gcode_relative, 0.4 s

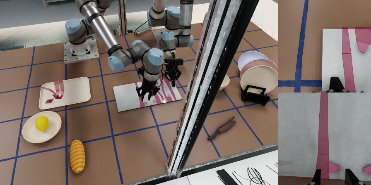R 628 -26 51, 0 -14 -99, 1 99 -14, 36. L 543 183 24, 58 0 -81, 0 -100 1, 0. Camera 1324 -241 918, -65 16 -75, 25 97 0

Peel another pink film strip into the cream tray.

T1 G91 G1 X0.2 Y-0.9 Z-20.6 A0.0 B0.0 C0.0 S36.0
T2 G91 G1 X-0.4 Y-0.1 Z0.0 A0.0 B0.0 C0.0 S0.5
